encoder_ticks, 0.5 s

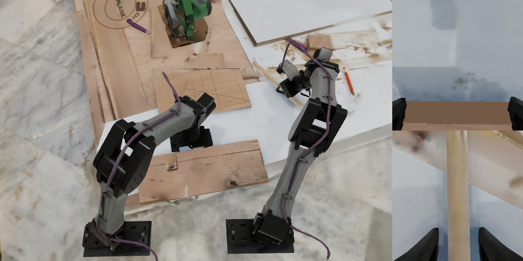R joints -24 152 133 -56 -26 -57, 544 -390 14, 39 30 -87, 60 -80 -1, 35. L joints -38 123 88 -60 4 -47, 289 -13 21, -12 0 -99, 15 -99 -2, 90. Camera 7 -34 829, 40 0 -92, -2 -100 -1
1780,3780,3559,1414,1758,1401,35,1611,3449,3050,1363,2093,1514,90

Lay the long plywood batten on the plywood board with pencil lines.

1781,3775,3577,1397,1757,1402,0,1613,3443,3068,1340,2092,1518,90
